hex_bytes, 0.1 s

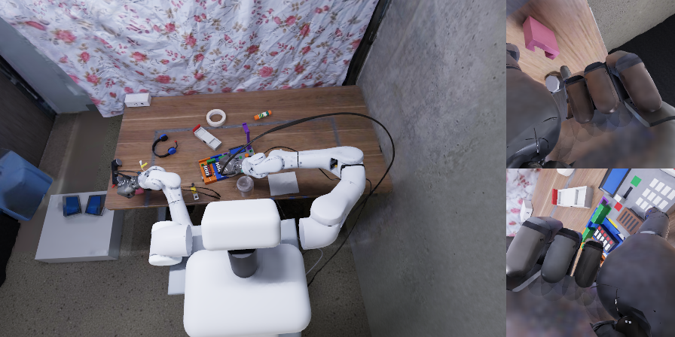R -114 1181 654, 8 68 73, 100 -3 -8, 75, tips -55 -113 238, -56 -201 244, -20 -140 138, -1 -142 133, 16 -149 128. L -601 1239 558, 0 100 0, -94 0 -34, 56, tips -91 130 214, -93 202 219, -43 152 124, -25 150 119, -8 162 112. Camera 1305, -1 88 47, 100 1 0

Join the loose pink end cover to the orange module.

7E08727807A983B84A1627F58217FB7EE7D87FD8008008008008008008008008008018068018008008006A8800800800800800800800800800800800800800800800
